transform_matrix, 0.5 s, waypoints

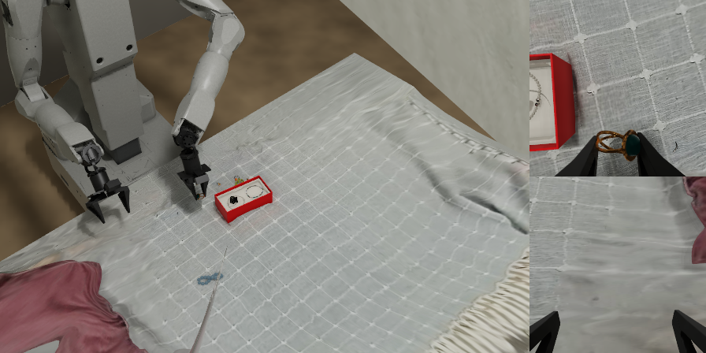R 596 -301 121, 77 -9 -63, 2 -99 17, 89. L 684 -30 103, 46 -11 -88, -21 -98 1, 29. Base. Camera 1935 -730 1817, -52 41 -75, 62 79 0
right matrix: 0.635 0.015 0.772 0.596 0.139 -0.986 -0.095 -0.301 0.760 0.167 -0.629 0.121; gripper: 0.089
left matrix: 0.862 -0.211 0.460 0.684 -0.180 -0.977 -0.112 -0.030 0.473 0.014 -0.881 0.103; gripper: 0.029
base: 0.000 0.000 0.000

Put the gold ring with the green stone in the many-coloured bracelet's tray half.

right matrix: 0.635 0.015 0.772 0.596 0.139 -0.986 -0.095 -0.301 0.760 0.168 -0.628 0.121
left matrix: 0.870 -0.213 0.445 0.748 -0.184 -0.977 -0.107 0.144 0.458 0.011 -0.889 0.111; gripper: 0.025
